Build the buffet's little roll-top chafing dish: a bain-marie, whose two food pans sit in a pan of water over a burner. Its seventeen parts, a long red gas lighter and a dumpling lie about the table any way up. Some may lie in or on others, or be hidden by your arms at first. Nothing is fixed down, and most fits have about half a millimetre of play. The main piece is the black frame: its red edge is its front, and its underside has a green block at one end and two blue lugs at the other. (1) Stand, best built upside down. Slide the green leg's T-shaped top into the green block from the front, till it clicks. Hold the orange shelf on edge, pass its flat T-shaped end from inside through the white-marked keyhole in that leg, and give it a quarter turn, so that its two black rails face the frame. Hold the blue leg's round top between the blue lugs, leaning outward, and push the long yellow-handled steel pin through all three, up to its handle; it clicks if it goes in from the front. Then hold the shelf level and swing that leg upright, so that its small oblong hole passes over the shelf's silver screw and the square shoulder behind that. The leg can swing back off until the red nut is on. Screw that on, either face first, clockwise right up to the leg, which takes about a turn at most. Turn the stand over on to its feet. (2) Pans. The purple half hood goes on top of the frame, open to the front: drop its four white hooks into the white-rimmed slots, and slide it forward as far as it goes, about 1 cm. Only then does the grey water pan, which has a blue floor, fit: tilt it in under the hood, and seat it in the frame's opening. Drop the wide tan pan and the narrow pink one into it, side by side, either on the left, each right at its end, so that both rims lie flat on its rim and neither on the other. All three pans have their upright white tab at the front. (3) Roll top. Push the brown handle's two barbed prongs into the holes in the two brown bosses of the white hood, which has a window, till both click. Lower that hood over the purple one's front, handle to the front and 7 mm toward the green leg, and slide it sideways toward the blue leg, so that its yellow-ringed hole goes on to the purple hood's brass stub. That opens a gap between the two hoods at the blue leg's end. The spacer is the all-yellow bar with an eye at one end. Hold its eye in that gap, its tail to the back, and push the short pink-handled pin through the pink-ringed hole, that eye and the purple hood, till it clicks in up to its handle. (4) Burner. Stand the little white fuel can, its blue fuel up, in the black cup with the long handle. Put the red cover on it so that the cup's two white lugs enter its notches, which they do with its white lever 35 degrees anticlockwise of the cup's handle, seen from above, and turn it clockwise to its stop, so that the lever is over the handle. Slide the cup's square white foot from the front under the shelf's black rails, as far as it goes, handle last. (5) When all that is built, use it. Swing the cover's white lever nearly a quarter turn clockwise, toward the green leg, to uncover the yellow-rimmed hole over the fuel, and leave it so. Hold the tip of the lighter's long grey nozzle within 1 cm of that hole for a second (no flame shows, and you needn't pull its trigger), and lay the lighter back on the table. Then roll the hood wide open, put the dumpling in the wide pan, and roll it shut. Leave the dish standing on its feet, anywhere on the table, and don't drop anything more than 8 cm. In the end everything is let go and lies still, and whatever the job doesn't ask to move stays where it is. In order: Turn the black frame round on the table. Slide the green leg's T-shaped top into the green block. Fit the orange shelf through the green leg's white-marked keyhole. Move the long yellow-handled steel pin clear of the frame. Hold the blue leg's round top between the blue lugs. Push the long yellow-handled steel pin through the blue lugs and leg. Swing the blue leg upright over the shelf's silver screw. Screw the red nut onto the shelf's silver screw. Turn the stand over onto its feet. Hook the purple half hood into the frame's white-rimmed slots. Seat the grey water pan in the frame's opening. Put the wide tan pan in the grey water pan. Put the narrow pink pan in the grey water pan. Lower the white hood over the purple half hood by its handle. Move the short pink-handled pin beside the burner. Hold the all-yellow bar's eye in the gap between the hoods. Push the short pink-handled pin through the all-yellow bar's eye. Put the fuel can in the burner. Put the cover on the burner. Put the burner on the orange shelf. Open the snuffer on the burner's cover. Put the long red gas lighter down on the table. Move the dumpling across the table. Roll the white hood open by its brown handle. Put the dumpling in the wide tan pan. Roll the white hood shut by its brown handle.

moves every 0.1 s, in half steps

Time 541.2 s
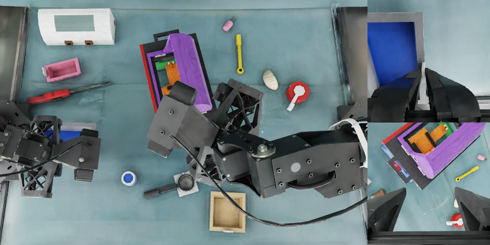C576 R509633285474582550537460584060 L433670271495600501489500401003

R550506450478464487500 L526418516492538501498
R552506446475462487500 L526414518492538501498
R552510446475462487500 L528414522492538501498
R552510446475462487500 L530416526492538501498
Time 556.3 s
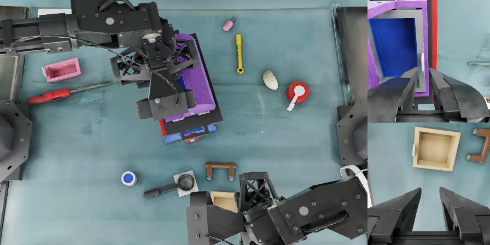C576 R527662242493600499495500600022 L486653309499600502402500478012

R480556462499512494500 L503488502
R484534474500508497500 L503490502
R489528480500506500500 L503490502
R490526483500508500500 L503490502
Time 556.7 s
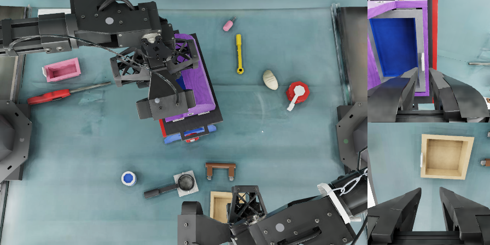C576 R525671238496600500500500600022 L486653309500600502402500478012

R490526483498506499500 L503490502
R492522487498506499500 L503492502
R494516488 L502492501
R492510490499504502500 L502492501
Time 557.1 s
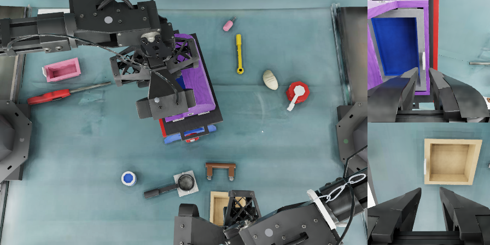C576 R525676236498600500504500600022 L487652309500600502402501478012

R494508488 L502494501
R495508489499504502500
R494508488
R494506491499502502500
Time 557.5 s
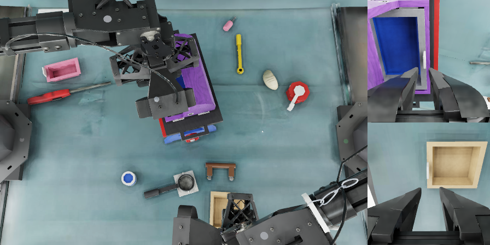C576 R524678235498600500506500600022 L487652309501600502402501478012

R496500492
R496496495
R496492495
R496492495
R496492495
R496492495
R498492496
R498492496
R498492496
R496492495
R496492495
R498492496
R497492498
R497492498
R497510498
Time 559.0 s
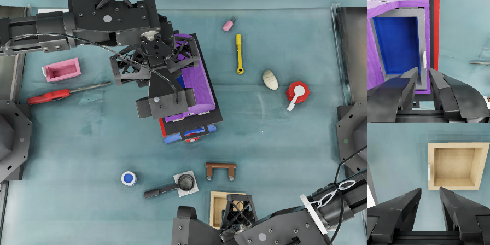C576 R524679235498600500506500600022 L487652309501600502402501478012

R497526498
R501532498
R508536503
R508532503
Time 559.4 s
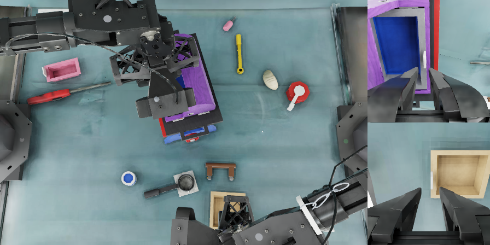C576 R523683234496600499506501600022 L487652309501600502402501478012

R509530501
R508524503
R510524502
R509522504
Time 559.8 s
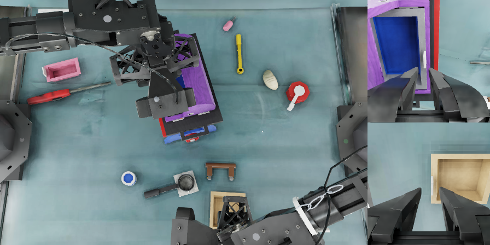C576 R523686234496600499506501600022 L487652309501600502402501478012

R508522503
R509522504
R509518504
R509512504
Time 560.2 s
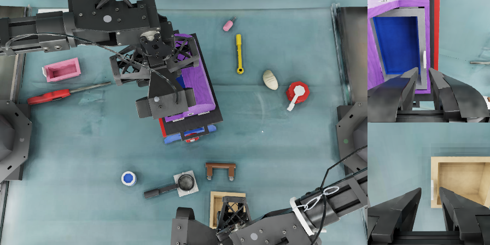C576 R523688234496600499506501600022 L487652309501600502402501478012

R510508502
R509506504
R509506504
R508504503
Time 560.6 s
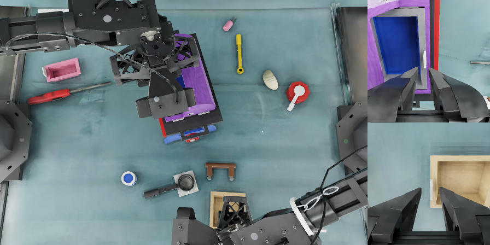C576 R523689234497600499506501600022 L487652309501600502402501478012

R506504502
R506504502
hold
R504502501
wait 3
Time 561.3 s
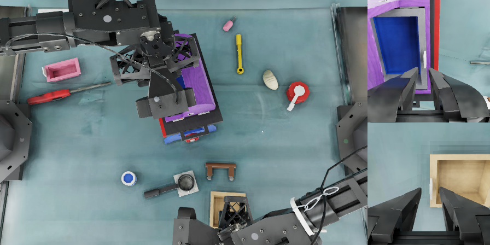C576 R524689234497600500506501600022 L487652309501600502402501478012

R502502501501500498479
R500500500501500498479
R500500500500500500491
hold
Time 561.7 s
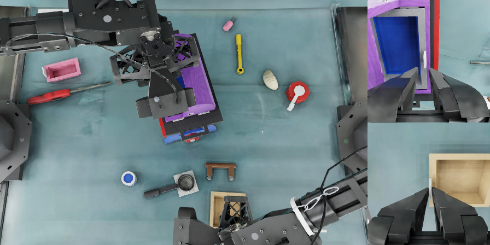C576 R524690234497600500506500600002 L487652309501600502402501478012

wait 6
R500484500 L473488493
R500472500 L448474488
R498456499 L427464483
R492458497 L443478487
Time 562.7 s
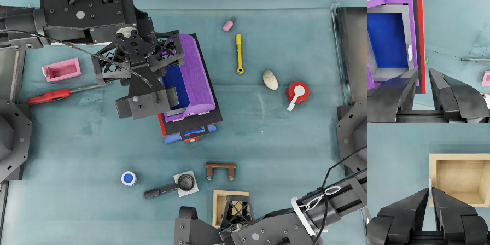C576 R525688235500600501506499600003 L480646308503600503403503478012

R484436491 L438496501
R478416490498502506498 L426508512
R476408488498502506498 L423508517
R471406492498502506498 L426520529
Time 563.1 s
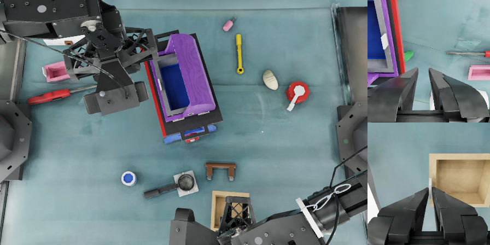C576 R523678234500600501507499600003 L468645310503600503403503478012

R466404496498502506498 L431534540
R464402499497502505498 L432542545
R472424502497502505498 L451534532
R465430512495508507498 L451536529
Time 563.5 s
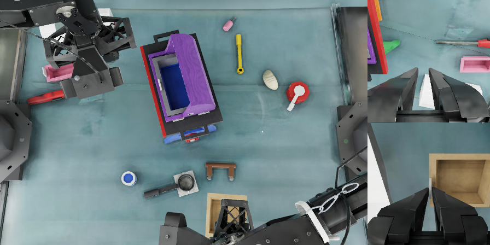C576 R520666232500600501507499600003 L459648317503600503403504477012

R456426521495510507498 L443540533497502505500
R450420526497512505498 L433544543498500506500
R461442521498510503498 L449536530
R465458522498516503498 L451538529
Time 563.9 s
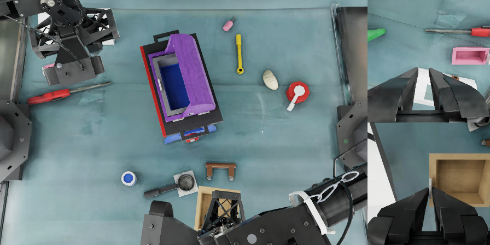C576 R514656235498600500513501599003 L450653324503600504403503477012

R465462522497524505498 L443542533497502505500
R461460524495530507498 L431546542
R468468521495522507498 L449536528497498505500
R468472524497520505498 L450538526
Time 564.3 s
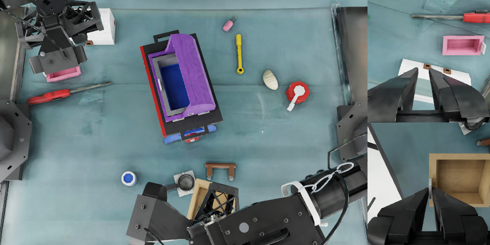C576 R509651237496600499526503596003 L442657331503600504403504477012

R464470526495524504498 L443542529497502505500
R460466533494528505498 L431546540497500505500
R468472529497522505498 L449538528495498504500
R462472537497526505498 L470528508494500505500
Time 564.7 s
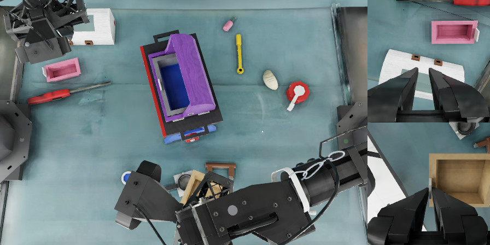C576 R504648241494600497540505592003 L434660337503600505403504477012

R452468544495536507498 L487522494494502505500
R444466556493544507498 L492520490494502505500
R440468565493546507498 L494520488494502505500
R441472566493544507498 L494520488494502505500
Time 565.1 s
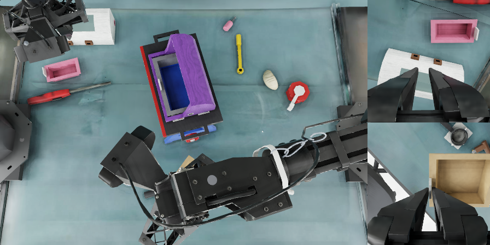C576 R496645248491599496561509579003 L433660338503600505403504477012

R444476566494544508498 L494520488494502505500
R449478567494544508498 L494520488494502505500
R449480569494544508498 L492520487494502505500
R450482572493544510498 L496516492497502505500
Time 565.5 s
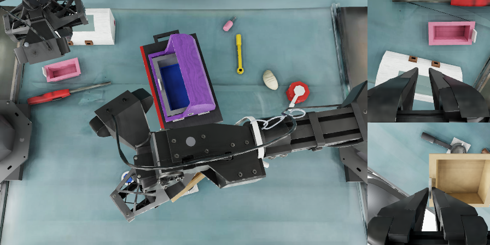C576 R487643258487599496580513559003 L433662337502600503403503477012

R453486574493544507498 L498512496
R453488577494544508498 L498510496
R458490578494544508498 L498510496
R462490583494534508498 L498508496
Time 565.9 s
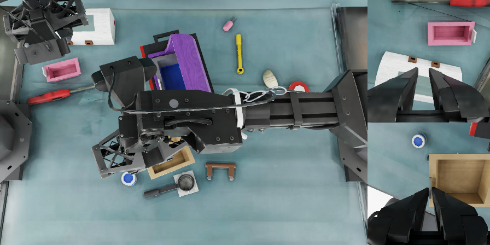C576 R480643269483598496592517536003 L433662337502600503403502477012

R463492588497522508498 L498508496
R464494590498516506498 L498508496
R470496591499510504498 L497508498
R476496593499506504498 L497508498
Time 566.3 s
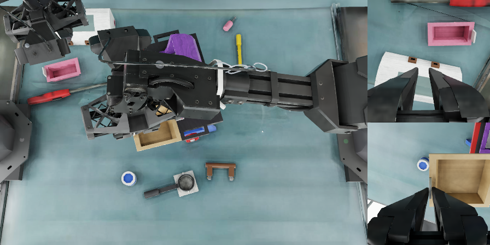C576 R474645283481598496594519527002 L433662337501600503403502477012

R481496594499504504498 L498508496
R487490567 L498508496
R500494566 L497506498
R509496567501502506498 L498506499
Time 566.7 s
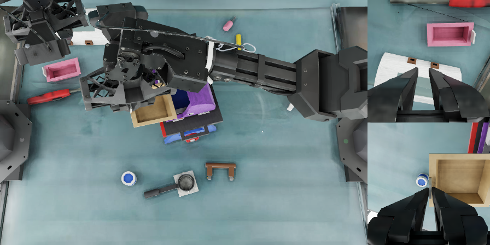C576 R473649294482598496595518526002 L433662337501600503403502477012

R512494567 L498506499
R528482558503504507498 L498506499
R536480542503502507498 L498506499
R539478535503502507498 L498506499
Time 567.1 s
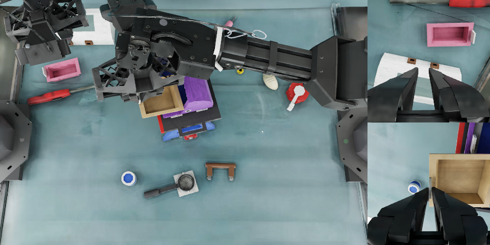C576 R477652299482598495595518526002 L432663337501600503403502477012

R527476531503502507498 L498504499
R525478530503502507498
R524482532502502504498
R525482534502504504498
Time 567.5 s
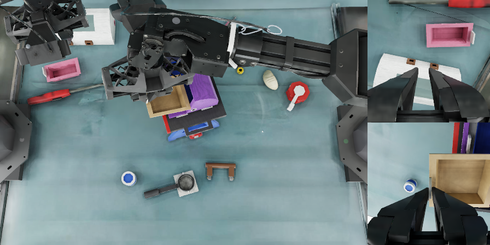C576 R480652299481598495594520527002 L432663337501600503403501478012

R524482536502504504498
R524484536502504504498
R525486534
R525488534
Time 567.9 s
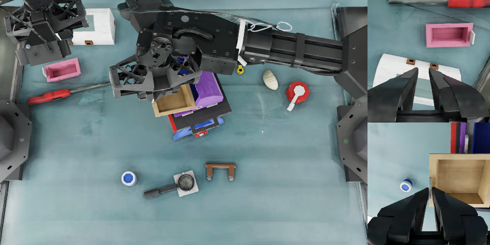C576 R483652299481598494594520526002 L432663336500600503403501478012

R518486534503504502498
R511484532
R509482533
R510482531
R509482533505504503498
R507482532505502503498
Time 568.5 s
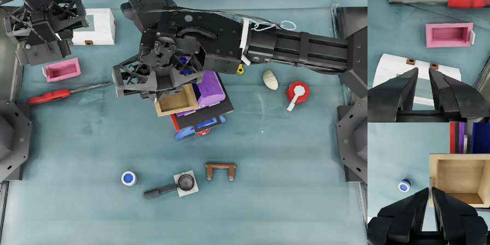C576 R484652300481598494594520526002 L432663336500600503403501478012

R508482530
R507482532
R507484532
R508484530
R508484530
R507482532
R507482532
R507482532
R507482532
R507482532
R507482532
R507482532
R511474547507504505498
R513466558508506506498
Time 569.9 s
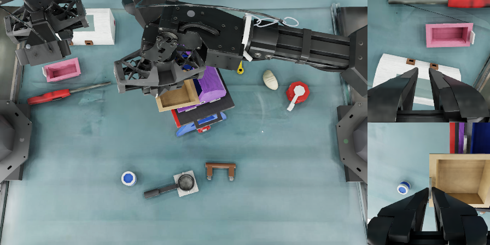C576 R485651303480598496594520526002 L432663336500600503403501478012

R508474537504506505498
R503486510
R498492486499498502498
R497498476
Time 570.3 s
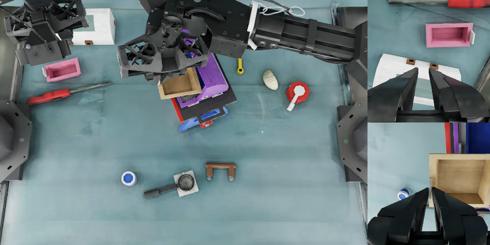C576 R485650308479598498595520524002 L432663336500600503403501478012

R496500475497496500498
R493502471
R495502472
R495500472
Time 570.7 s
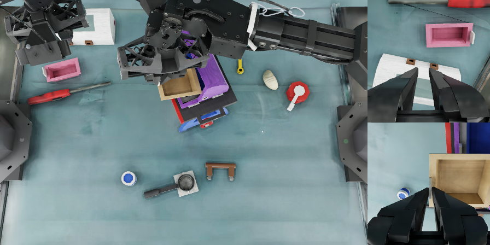C576 R485650307480598498595520524003 L432663336500600503403501478012

R496500475
R494500477
R494500477
R494500477
R494498477
R494500477
R495500479
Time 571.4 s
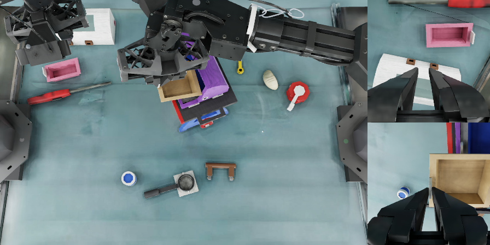C576 R485650306480598498595520525003 L432663336500600503403501478012

R495498482
R496500485
R498498486
R496500488
R496498488
R498500486
R498500486
R496498488
R498498486
R496498488
R496498488
R494496481497498500498
R493496475
R491494474
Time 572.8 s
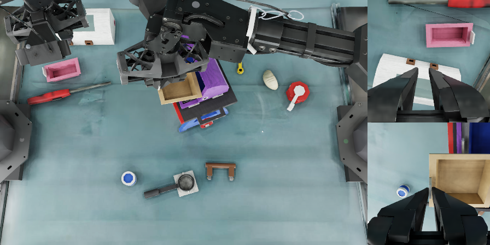C576 R485650305480598497595520525003 L432663336500600503403501478012

R493496483
R495498494
R497500500
R496498499
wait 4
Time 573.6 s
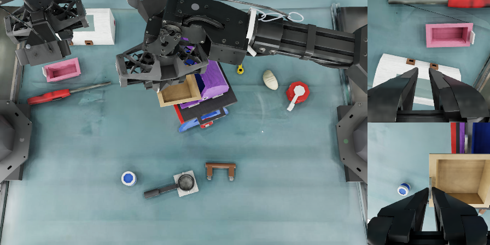C576 R485650304480598497594520526003 L432663336500600503403501478012

hold
hold
hold
hold
hold
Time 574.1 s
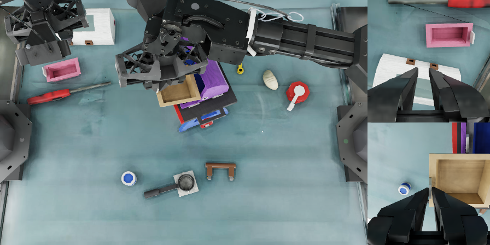C576 R485650304479598496594521526003 L432663336500600503403501478012

hold
R512506504500496500498
R526508508500492500498
R538510512500490500498
R541502514502490501498
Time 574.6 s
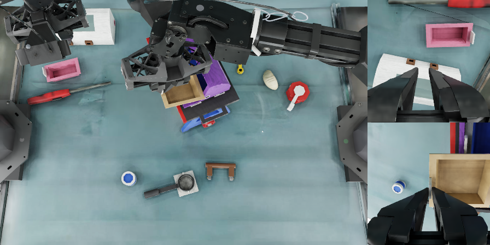C576 R488652304479598494592521532003 L432663336500600503403501478012

R533500516502494501498
R523512519505498493498
R519518518505500489498
R517524517505502486498
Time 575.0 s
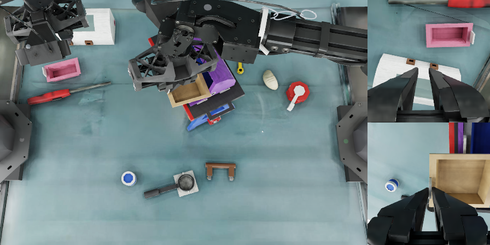C576 R490653304481598495592519535002 L432663336500600503403501478012

R512522514505502489498
R506522512505502489498
R506526512506502485498
R505530511507502483498
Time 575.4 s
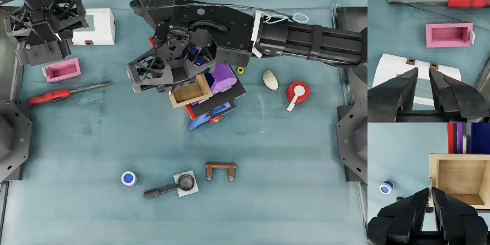C576 R491655304486599497593514535002 L432663336500600503403501478012

R506532512507502483498
R506528512506502485498
R506520512505502489498
R508518513503504492498
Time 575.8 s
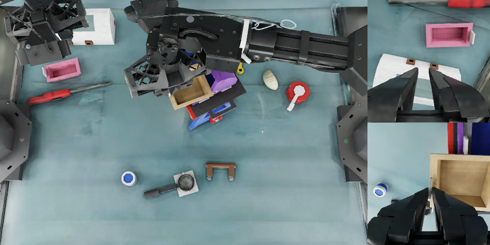C576 R490657304491600499593509536003 L432663336500600503403501478012

R508516513502504494498
R508518513502504494498
R507516515502504494498
R509516516502504494498
R509518516502504494498
R507516515503504495498
R508516513502504494498
R510518514502504494498
R510518514502504494498
R508516513502504494498
R508516513502504494498
R513520519503502492498
R518522523503498492498
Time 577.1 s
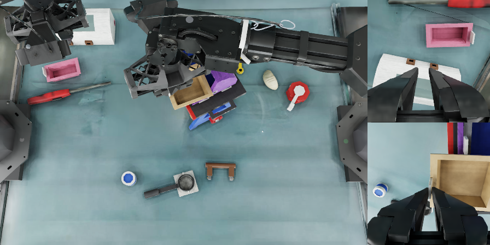C576 R490657304491600499593509537003 L432663336500600503403501478012

R522526528503496492498
R528526534503496492498
R531526536504498491498
R532528542504498491498
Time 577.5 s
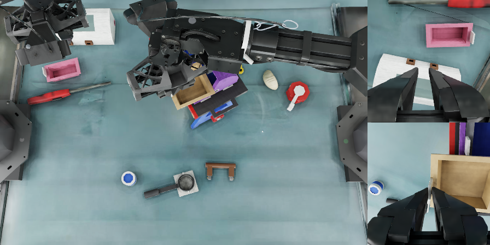C576 R492657304491600499590509542002 L432663336500600503403501478012

R533530543504498491498
R536532550505498489498
R537536552504500488498
R537536555504500488498
